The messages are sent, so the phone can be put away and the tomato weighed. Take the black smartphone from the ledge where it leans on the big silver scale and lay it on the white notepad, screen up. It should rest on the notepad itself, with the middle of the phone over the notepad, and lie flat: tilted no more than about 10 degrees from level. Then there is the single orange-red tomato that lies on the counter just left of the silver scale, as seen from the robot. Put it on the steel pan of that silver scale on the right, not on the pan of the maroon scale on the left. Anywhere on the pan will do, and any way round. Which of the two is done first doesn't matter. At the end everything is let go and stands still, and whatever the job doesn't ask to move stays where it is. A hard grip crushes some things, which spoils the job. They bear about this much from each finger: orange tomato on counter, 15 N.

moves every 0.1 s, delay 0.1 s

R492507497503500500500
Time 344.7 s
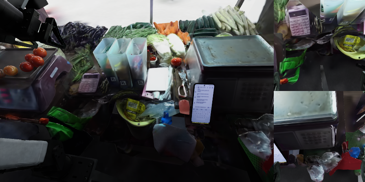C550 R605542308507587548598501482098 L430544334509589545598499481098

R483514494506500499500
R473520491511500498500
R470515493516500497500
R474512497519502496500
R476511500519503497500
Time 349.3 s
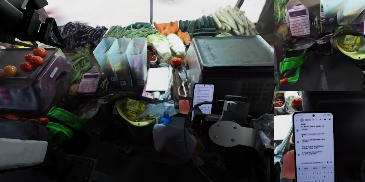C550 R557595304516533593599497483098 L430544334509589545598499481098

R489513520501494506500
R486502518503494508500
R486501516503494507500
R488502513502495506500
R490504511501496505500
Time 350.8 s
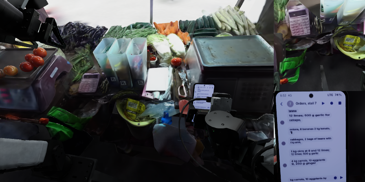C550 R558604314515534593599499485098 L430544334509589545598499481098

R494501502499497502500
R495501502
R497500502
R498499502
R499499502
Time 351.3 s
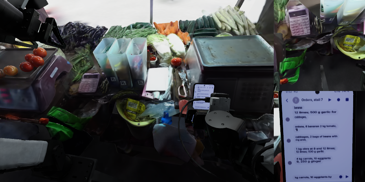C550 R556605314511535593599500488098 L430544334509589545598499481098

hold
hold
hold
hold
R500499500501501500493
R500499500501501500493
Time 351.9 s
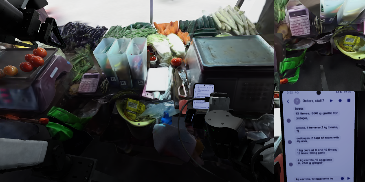C550 R556605315511535593599500488097 L430544334509589545598499481098

R500499500501501500486
R501499500501501500486
R501499500500501500486
R502499499500501500486
R501499499500500499486
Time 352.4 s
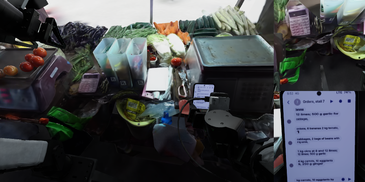C550 R556605315511535593599501488076 L430544334509589545598499481098

R501500499500500500486
R502500499500500500493
R501500499500500500493
R501488499500500499493
R501477499
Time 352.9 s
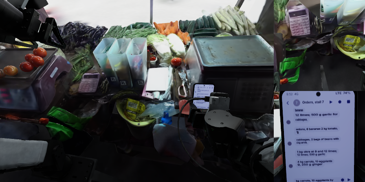C550 R556605315512535593599500487074 L430544334509589545598499481098

R489467501499500500490
R475463505
R463478506496500499490
R461494504494501498490
R463504503493503498490
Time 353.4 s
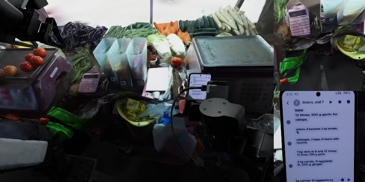C550 R547592316508534593599503490074 L430544334509589545598499481098

R476506502495504498490
R475501506496504500490
R472498511497504501490
R462498514496503501490
R470497511497502502490
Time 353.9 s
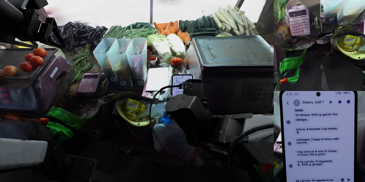C550 R533595319510543590599499490074 L430544334509589545598499481098

R477502517494502502490
R482507525490502501490
R476510533486501502490
R483508525488500502490
R490511525486499503490
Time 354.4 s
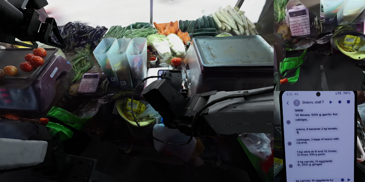C550 R523595328510551585599500488074 L430544334509589545598499481098

R496515528484498502490
R497517537482498503490
R497517541481497503490
R495517539479495503490
R494517537479494503490
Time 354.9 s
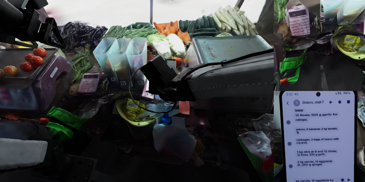C550 R522600342510567574599502486074 L430544334509589545598499481098

R495519535479494503490
R496520534478494502490
R497519528480494502490
R497520527480494502490
R499521526479494502490
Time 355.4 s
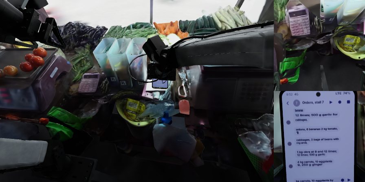C550 R522605360505582557599503487074 L430544334509589545598499481098

R497517518483495502490
R500524515485495501490
R501528510485495500490
R499527513488496501490
R499528510490496501490
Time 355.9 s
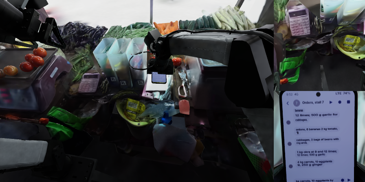C550 R521611371502590544599503488074 L430544334509589545598499481098

R502526504492497501490
R501522503494497501490
R499518504496497501490
R498514505498498501490
R498511504
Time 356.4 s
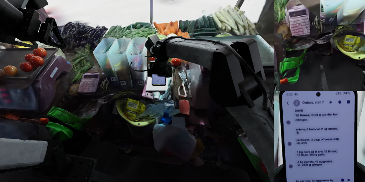C550 R522620374502593537599502489074 L430544334509589545598499481098

R499511503
R498511504
R498514504
R499516504
R499514504
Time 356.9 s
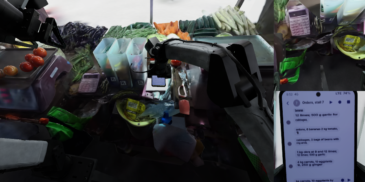C550 R522622374502593537599502489074 L430544334509589545598499481098

R499511503
R499510502
R500510501
R500510501
R500511501
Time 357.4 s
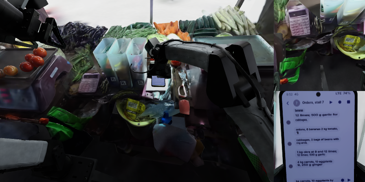C550 R522623375502593538599502489074 L430544334509589545598499481098

R500510500
R500507499
R499503499
hold
hold
